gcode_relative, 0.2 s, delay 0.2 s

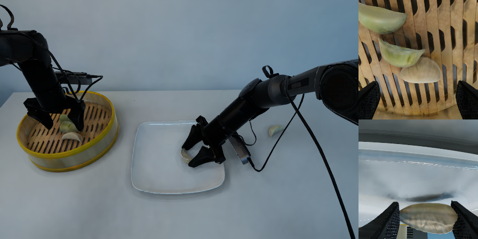R 340 -39 25, -17 67 -72, -97 -24 0, 52. L 407 294 82, -1 1 -100, -10 -99 -1, 78. Camera -27 -13 513, 72 0 -70, -1 -100 -2

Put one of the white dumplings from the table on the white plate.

T1 G91 G1 X-0.1 Y0.1 Z-0.7 A0.0 B0.0 C0.0 S46.3
T2 G91 G1 X0.0 Y0.0 Z0.0 A0.0 B0.0 C0.0 S77.4
